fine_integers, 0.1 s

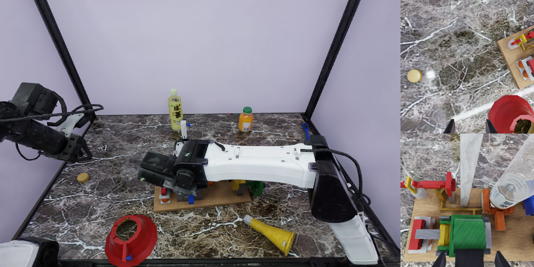R 223 35 149, 68 2 -73, 9 -99 6, 47. L 239 332 224, 42 -22 -88, -30 -95 9, 30. Camera -171 -6 653, 76 1 -65, 0 -100 -1
22306,3462,14935,28920,1688,11452,4691,23868,33231,22373,28690,-4062,6925,3021

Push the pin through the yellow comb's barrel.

22021,3428,15855,29219,1567,11298,4768,23865,33256,22365,28700,-4051,6923,3046
